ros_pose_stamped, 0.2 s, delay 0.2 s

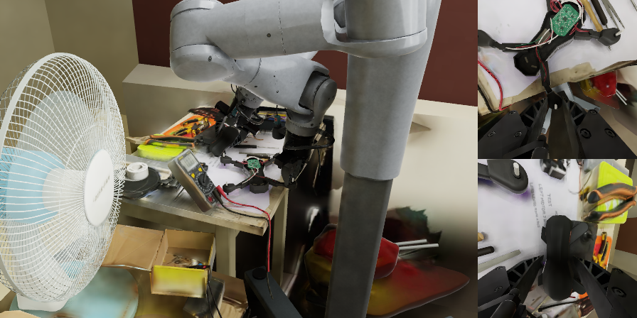R 414 -180 29, 48 -1 -88, 88 -6 48, 51. L 167 -17 31, 13 -5 -99, -35 -94 0, 24. Camera -40 890 603, 31 -82 -48, -93 -36 0
right_pose: {position: {x: 0.4144, y: -0.1802, z: 0.0289}, orientation: {x: 0.707, y: 0.663, z: 0.176, w: 0.173}}
right_gripper: {position: 0.0506}
left_pose: {position: {x: 0.1672, y: -0.0171, z: 0.0314}, orientation: {x: 0.981, y: -0.178, z: 0.071, w: 0.013}}
left_gripper: {position: 0.0239}

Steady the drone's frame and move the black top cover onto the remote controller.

right_pose: {position: {x: 0.4131, y: -0.1804, z: 0.0338}, orientation: {x: 0.708, y: 0.663, z: 0.174, w: 0.167}}
right_gripper: {position: 0.0395}
left_pose: {position: {x: 0.1669, y: -0.0172, z: 0.0314}, orientation: {x: 0.981, y: -0.179, z: 0.071, w: 0.013}}
left_gripper: {position: 0.0153}
